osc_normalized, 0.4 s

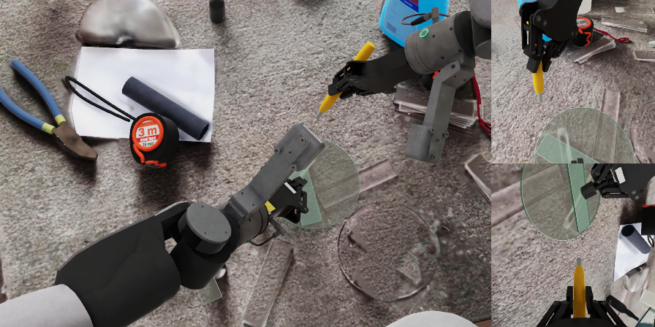R 432 -239 76, 31 54 -78, 37 69 62, 15. L 351 -128 20, 19 -68 -71, -96 -27 0, 0. Camera 126 80 1050, 27 -14 -95, -47 -88 0

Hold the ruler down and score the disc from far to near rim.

[-0.061, 0.062, 0.043, -0.225, -0.165, 0.339, 1.00, -0.001, 0.000, -0.009, 0.000, -0.001, 0.000, 1.00]
